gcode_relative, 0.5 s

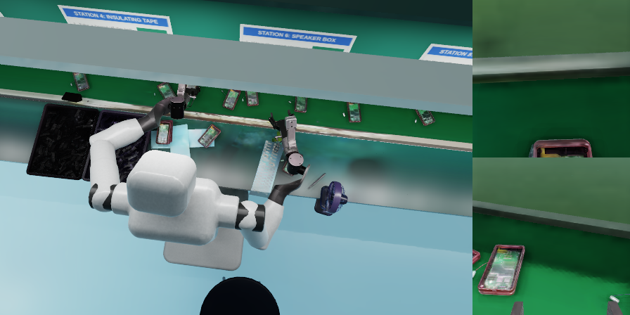R 472 -318 102, 92 28 -28, 29 -96 0, 71. L 595 123 4, 74 1 -68, 2 -100 0, 58. Camera -35 -198 1336, 23 4 -97, 14 -99 -1

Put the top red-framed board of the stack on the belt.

T1 G91 G1 X-1.5 Y-0.1 Z-0.6 A-1.0 B0.8 C1.4 S30.5
T2 G91 G1 X0.1 Y-0.4 Z-0.4 A0.0 B0.0 C0.0 S70.6
